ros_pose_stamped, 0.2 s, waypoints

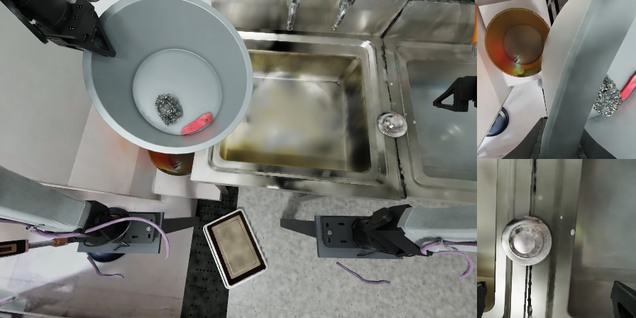R 295 -506 303, 31 1 -95, 0 -100 -1, 89. L 361 282 378, 14 -22 -97, -28 -95 17, 14. Camera 38 -4 712, 27 1 -96, 2 -100 -1
right_pose: {position: {x: 0.2948, y: -0.5057, z: 0.3028}, orientation: {x: -0.988, y: 0.003, z: -0.155, w: 0.004}}
right_gripper: {position: 0.0891}
left_pose: {position: {x: 0.3613, y: 0.2819, z: 0.3777}, orientation: {x: 0.983, y: -0.133, z: 0.085, w: 0.099}}
left_gripper: {position: 0.0136}

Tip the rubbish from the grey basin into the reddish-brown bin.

right_pose: {position: {x: 0.2948, y: -0.5058, z: 0.3029}, orientation: {x: -0.988, y: 0.003, z: -0.154, w: 0.005}}
right_gripper: {position: 0.0896}
left_pose: {position: {x: 0.3737, y: 0.3046, z: 0.3887}, orientation: {x: 0.971, y: -0.182, z: 0.106, w: 0.115}}
left_gripper: {position: 0.0000}
